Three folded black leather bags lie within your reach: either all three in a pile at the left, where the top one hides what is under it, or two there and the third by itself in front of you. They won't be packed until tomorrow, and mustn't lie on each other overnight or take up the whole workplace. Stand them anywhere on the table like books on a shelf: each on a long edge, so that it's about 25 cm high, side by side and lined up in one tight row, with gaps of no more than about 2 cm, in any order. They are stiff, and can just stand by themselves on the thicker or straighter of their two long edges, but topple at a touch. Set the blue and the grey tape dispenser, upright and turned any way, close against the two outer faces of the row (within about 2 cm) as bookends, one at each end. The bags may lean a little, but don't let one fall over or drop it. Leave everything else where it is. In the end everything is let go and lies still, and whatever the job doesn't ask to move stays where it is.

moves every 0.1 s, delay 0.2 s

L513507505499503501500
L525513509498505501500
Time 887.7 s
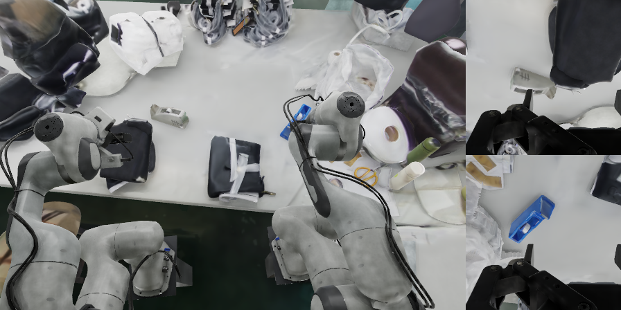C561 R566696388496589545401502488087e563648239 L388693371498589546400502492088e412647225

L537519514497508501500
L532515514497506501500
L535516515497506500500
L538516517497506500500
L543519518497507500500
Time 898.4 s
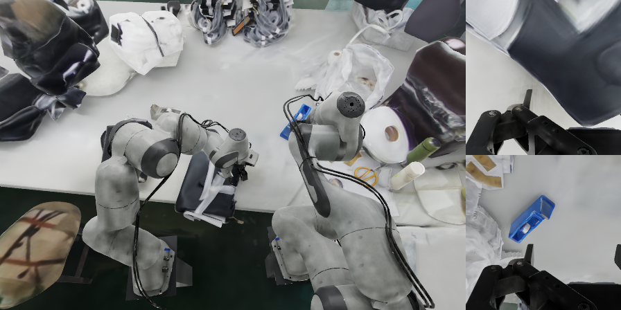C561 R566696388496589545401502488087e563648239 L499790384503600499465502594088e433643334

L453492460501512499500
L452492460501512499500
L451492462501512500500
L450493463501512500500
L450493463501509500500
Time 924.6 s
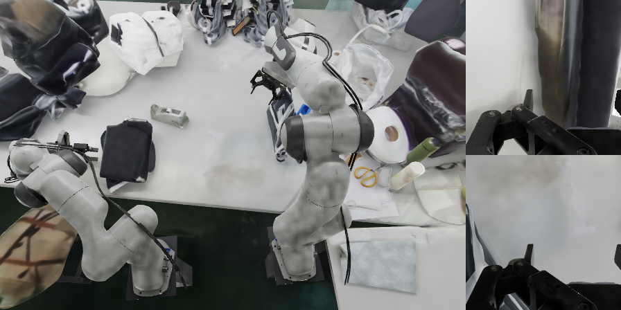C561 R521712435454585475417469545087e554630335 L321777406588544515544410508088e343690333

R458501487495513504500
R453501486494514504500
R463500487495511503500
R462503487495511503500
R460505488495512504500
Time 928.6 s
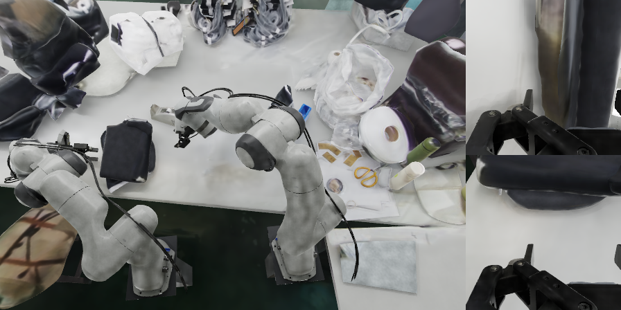C561 R418759414431572493487497599087e522646344 L321777406588545515544410508088e343690333

R463525502498505501500
R467522503498505501500
R466524503499504501500
R467524503
R468523503
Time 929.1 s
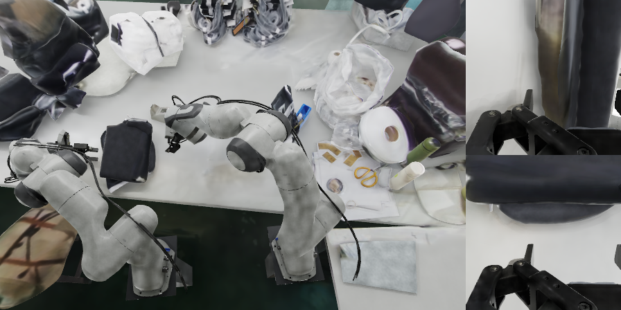C561 R406767413431572494491500600087e515654347 L321777406588545515544410508088e343690333

R476518504
R479516504
R481514504
R482512504
R484512503
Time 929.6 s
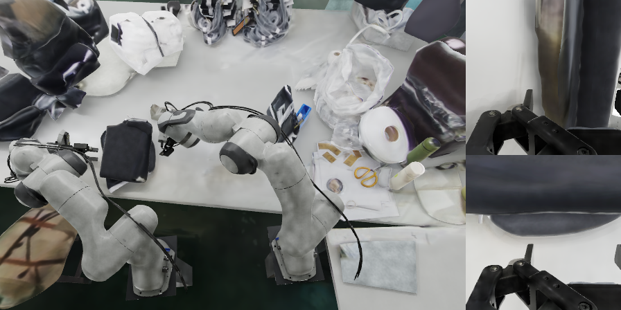C561 R398773412430571494492500600087e509661348 L321777406588545515544410508088e343690333

R485511502
R487511501
R488511501
R488511501
R490510501
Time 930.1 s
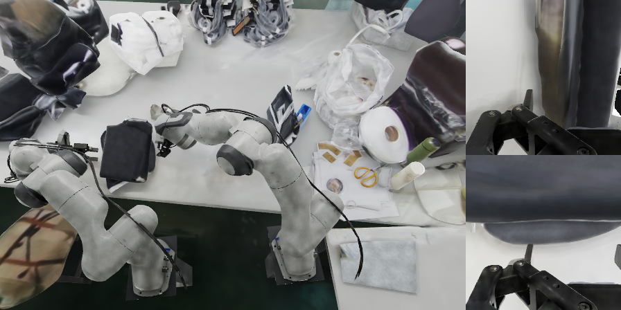C561 R394775412430571495493500600087e507665349 L321777406588545515544410508088e343690333

R492508501
R495506502
R497505502
R498504501
R498505501
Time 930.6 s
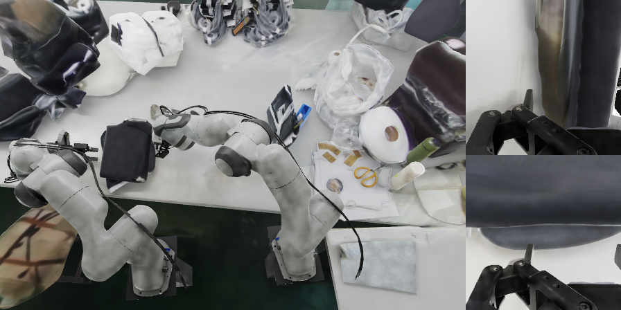C561 R392776412429571495493500600087e506667349 L321777406588545515544410508088e343690333

R498505501
R499504501
R500502501
hold
hold
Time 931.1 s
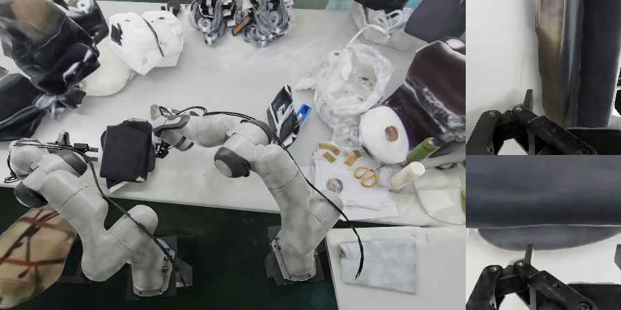C561 R391778412430571495493500600087e505668349 L321777406588545515544410508088e343690333

hold
hold
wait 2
R491501499
R481503500
R475504499
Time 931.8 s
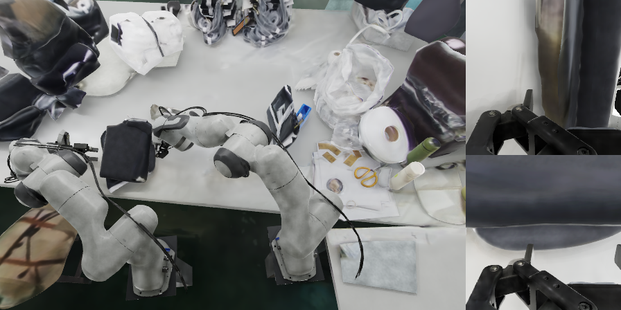C561 R391777413430571496494500600087e504669349 L321777406588545515544410508088e343690333

R472505498
R473506497
R474505498
R473504498
R470504497
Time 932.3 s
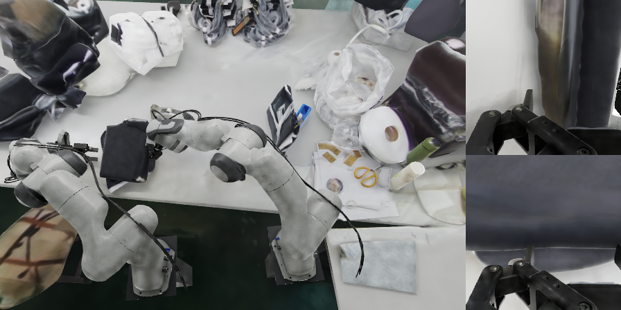C561 R383778411430571496494500600087e500673347 L321777406588545515544410508088e343690333

R465504495
R462505492
R460505491
R460505489
R460505489
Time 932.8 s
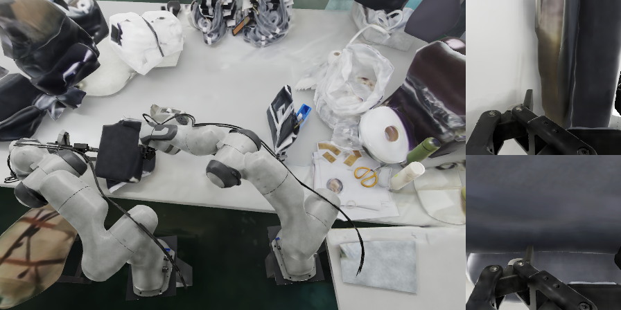C561 R374777410430572497495499600087e496679345 L321777406588545515544410508088e343690333

R462505489
R469504491499497501500
R484504494499497501500
R496503497499497501500
R504502498498497501500
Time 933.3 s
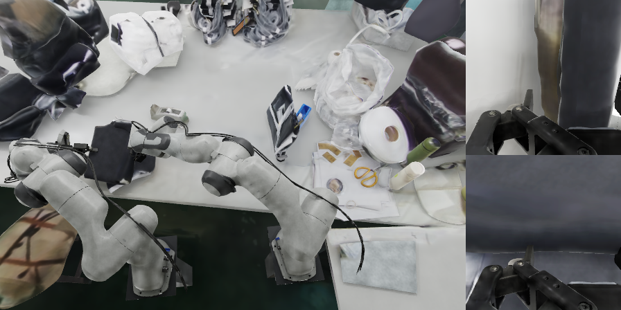C561 R364778408430572498495498600087e492686343 L321777406588545515544410508088e343690333

R507501499498497501500
R510501500498497501500
R512501500499497501500
R514500499499497501500
R515499498498497501500
R513497496498497501500
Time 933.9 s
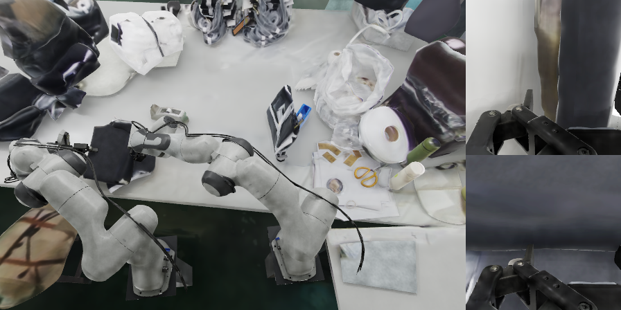C561 R365778409430572498496498600087e492687343 L321777406588545515544410508088e343690333

R511496494498497501500
R509495493499496501500
R507494492499496501500
R507494492499496501500
R507495492498496501500
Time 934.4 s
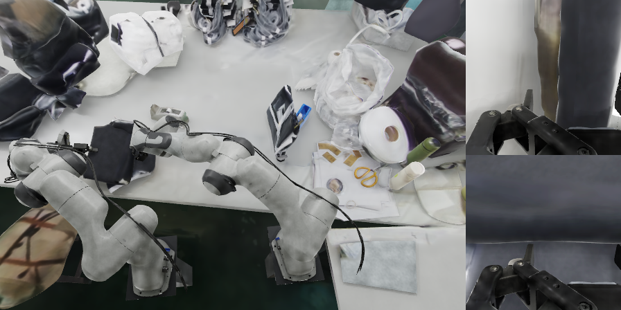C561 R367779410431572498496498600087e493686344 L321777406588545515544410508088e343690333

R508496493498497501500
R508499494498498501500
R506502496
R504503497
R501503499
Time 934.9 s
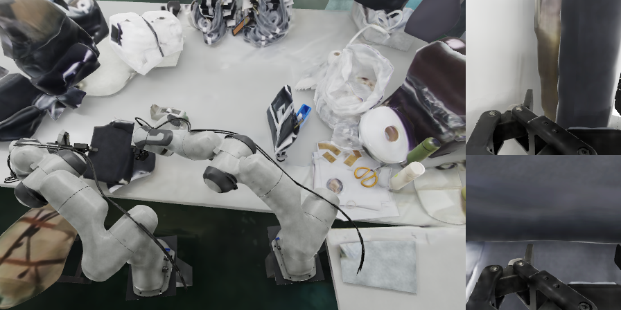C561 R369777409429571495493500600087e494683344 L321777406588545515544410508088e343690333

R499502500
R498501501
R498500502
R498500502
R498500502
R498500502
R498500502
R498500502
R498500502
R511492500 L501500503501500500460
R523485497 L502500505501500500460
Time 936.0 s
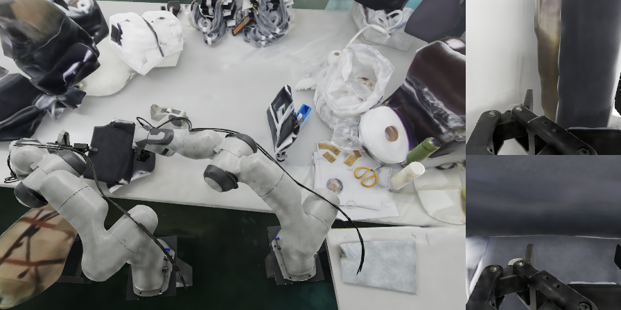C561 R369778408430571495493500600087e495681345 L321777406588545515544410508088e343690333

R536478495 L504501508501500500460
R535480494 L505505508500500500460
R541478489502499498500 L506505508500500500460
R545478484503498498500 L506504508500500500460
R550477480504498498500 L506503508500500499460
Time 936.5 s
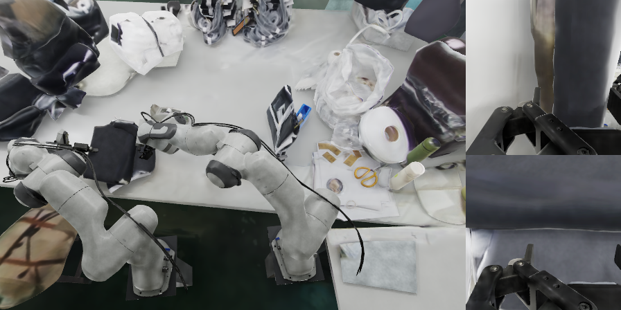C561 R376772409428570495493500600087e499673345 L320776406588545515544411508072e343689333

R552479473507496499500 L506499507
R552481467511494500500 L506496507
R541487471510495500500 L506496507
R539492466513493500500 L506482507
R537494463517491500500 L506468506
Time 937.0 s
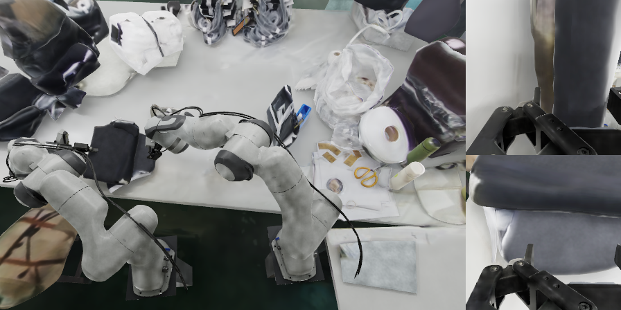C561 R389765403427568497489492599087e507659343 L320776406588545515544411508072e343689333

R530497471514493500500 L506468505
R531497469516491500500 L508459503
R532495467519490501500 L511453501499499498460
R527495475515492500500 L512461499499499498460
R530495471517491500500 L519457499499499498460
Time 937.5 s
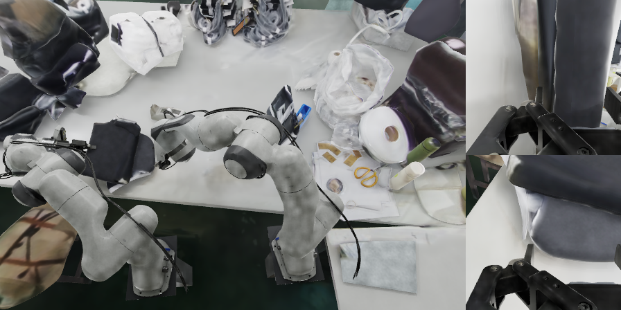C561 R397764391424565502480474594087e513650340 L320768408588546515546411506065e344685333

R531493469519490501500 L525453498499499498460
R526494474516492501500 L524461497498499498460
R528494470517491501500 L528459498499499503460
R528492466519489503500 L531458498500499509460
R523492472515491502500 L527466498500499509460
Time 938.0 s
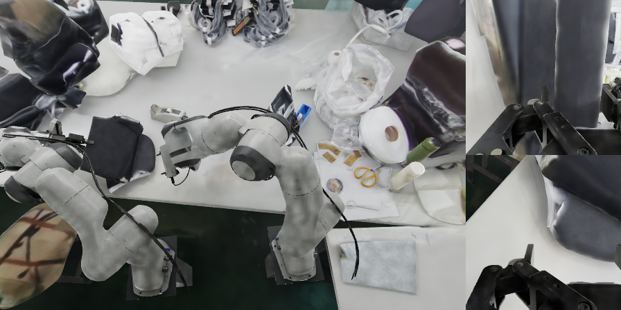C561 R405765382422562507472455585087e517643336 L323756408587547515547412506054e348673332

R526492469516490502500 L530463496502500514460
R527490467518489503500 L532461495503500518460
R522491473515491503500 L527469493503500514460
R525491469517490503500 L532466492504501515460
R527491466519489504500 L535465491505503517460
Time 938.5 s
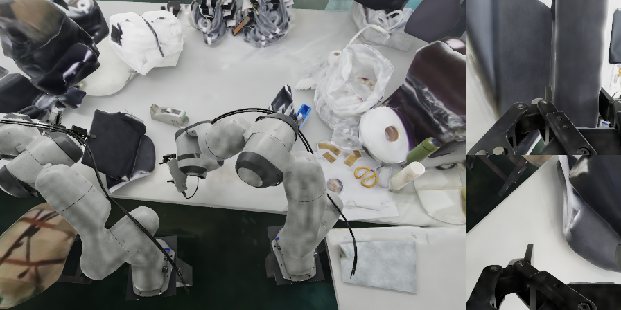C561 R413764371419558510464438570087e520638330 L329745410577562513562422504049e359656330

R523491473515491503500 L530471490504503512460
R525492470516491503500 L536468491504506513490
R525490469517490503500 L540466491505509513490
R522491473515492503500 L536471491504509511490
R524491469516491503500 L540467492505510511490
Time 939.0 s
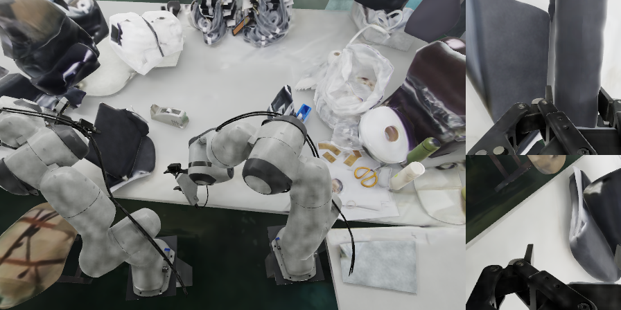C561 R420764361415552511460424552087e524633324 L338737412564576510577436498049e372641325

R525490466518490504500 L541465492505512513490
R522491471515491503500 L535470492505510511490
R524491469516491503500 L538468493505511512490
R525490467518490504500 L540466493505511513490
R521490472516491504500 L534471492504509511490
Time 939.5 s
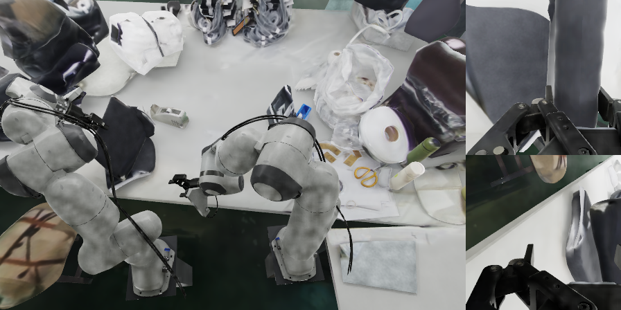C561 R427763350412546511459414532087e528630319 L349729413551586505585450484049e384633319

R523491468517490504500 L538470492505510511490
R525490466518489504500 L541470492505512512490
R521491471515491503500 L534475491504510510490
R515491480510495502500 L537477490505512510490
R508491489506497501500 L539478488506514510490
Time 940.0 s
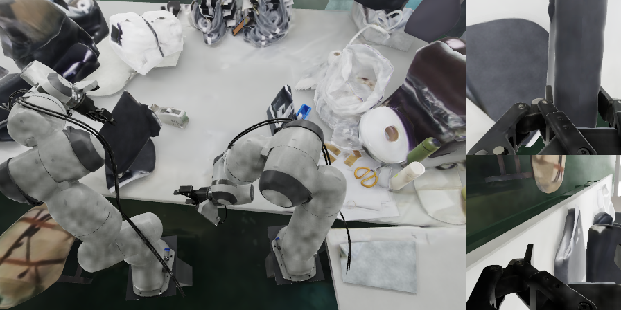C561 R435763340409540509461408508087e532627315 L362720414537593501588465468049e393627312

R503491494503498501500 L543481486507518509490
R501493496 L547483484508521508490
R500494496 L548485482509523507490
R501496496 L546487480509524507490
R501496497 L545487479509525507490
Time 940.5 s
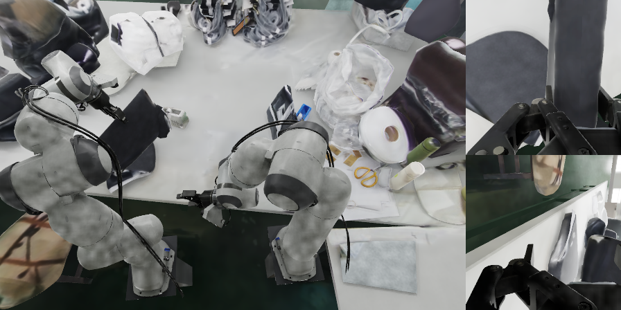C561 R436762338408539510462408504087e534626313 L377716414526597500582478447049e400624304

R501497498 L544487479509525507490
R501498499 L544488480509526507490
L544488481509526506490
L544489484509526506490
L543490486509527505490
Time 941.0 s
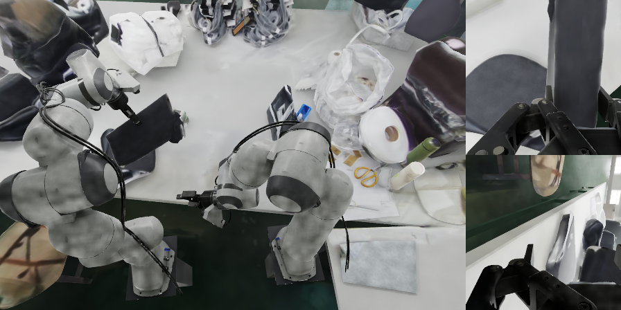C561 R437760337408538509462408503087e535626312 L394713410518598501562489422049e406622295

L540491489508527504490
L538493491507526503490
L535494494506526503490
L533495497506526502490
L533496500505526501490
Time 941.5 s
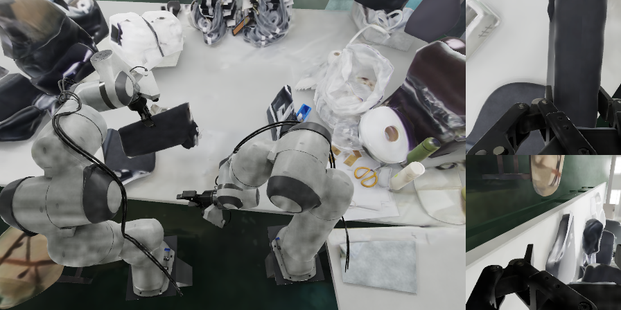C561 R437760337408538509462408503087e535626312 L411712408514599502533498406049e410621290

L533497502505526500490
L533498504504527500490
L534499506504527499490
L535499509503527499490
L536498512503527499490
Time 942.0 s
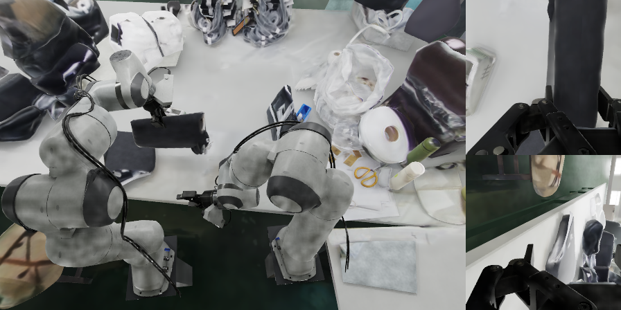C561 R437760337408538509462408502087e535626312 L424713408513599502501502400049e411621291

L537497515503526499490
L536497516503526498490
L539499519502527498490
L541500521502528499490
L543502524501528499490
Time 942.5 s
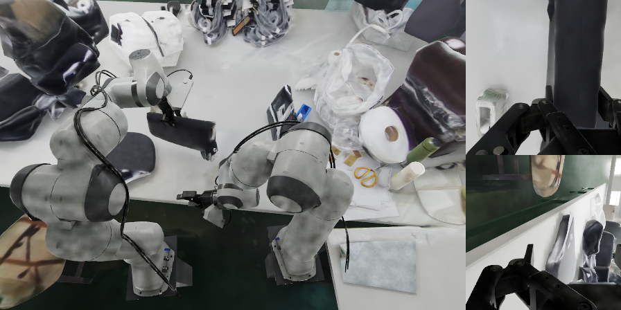C561 R437760337408538509462408502087e535626312 L438715411514599500468504405049e412622297

L545503525501528499490
L534502521500521499490
L533502522500520499490
L533502523500521499490
L527499519499518499490
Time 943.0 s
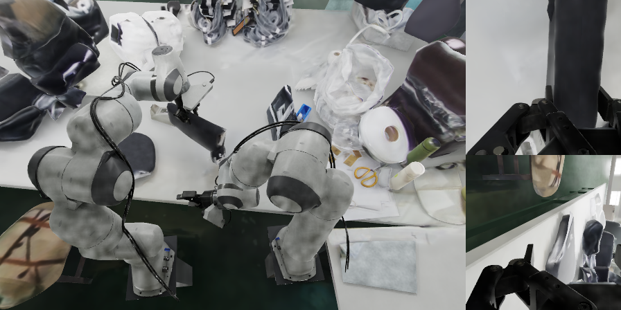C561 R437760337408538509462408502087e535626312 L452718418513599497441506419049e413625307

L532500519499519499490
L535501520498521499490
L529499516498518499490
L532500517497519499490
L535501519497521499490
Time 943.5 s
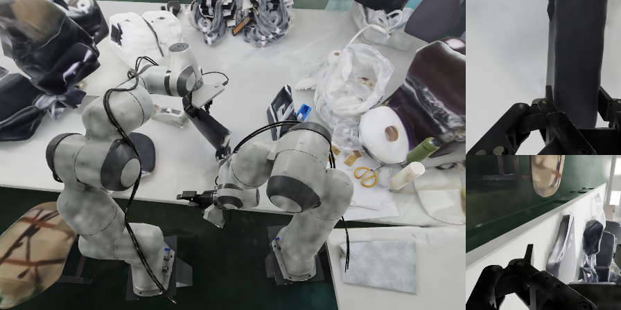C561 R437761337408538509462408503087e535626312 L464722425512599496424507435049e415629318

L528499515498518499490
L533500517498519499490
L536501517498520500490
L530499514498517500490
L535500514498517500490
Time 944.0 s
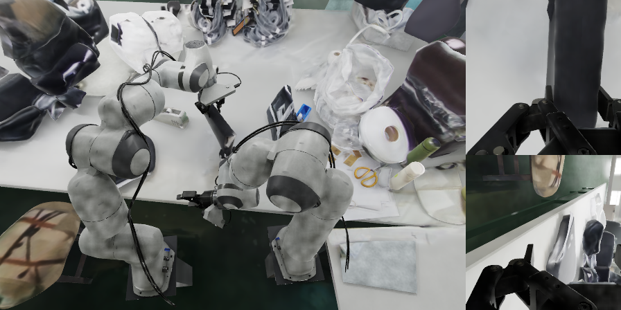C561 R437761337408538509462408503087e535626312 L475725430511599493412506454049e418635329

L538501513498517500490
L539501513498517500490
L543502513499518499490
L544502513499517499490
L541501512499516499490
